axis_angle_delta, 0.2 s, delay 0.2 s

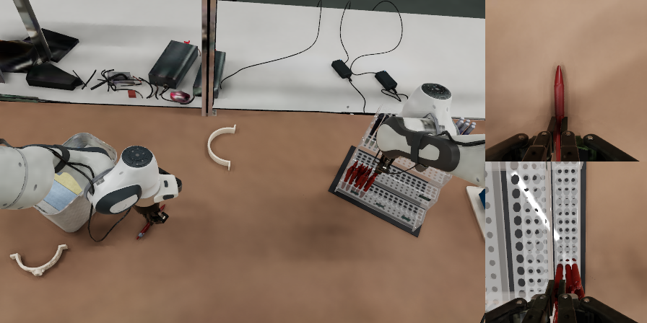R 621 -542 161, 0 -1 -100, -85 52 -1, 9. L 507 168 15, 0 1 -100, -53 -85 -1, 9. Camera -10 -6 1097, 57 -9 -82, -3 -100 9

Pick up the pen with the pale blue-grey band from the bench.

right position: 0.1 0.1 0.1; rotation: 0.15 -0.86 -0.49 0.2; gripper: 4.4
left position: 0.0 -0.1 1.4; rotation: -0.90 0.44 -0.02 0.1; gripper: 0.0
